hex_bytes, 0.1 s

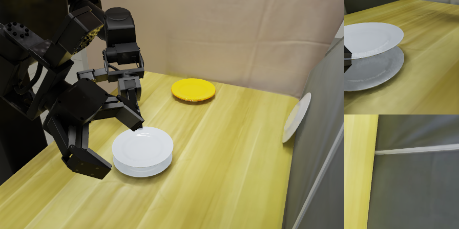R -55 291 346, 78 58 -25, -28 -4 -96, 107. L -90 462 665, 23 58 -78, -16 82 56, 2. Camera 524, 0 55 84, 100 0 0

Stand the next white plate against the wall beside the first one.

8008008008008008000007917DD8347FB762797FFF
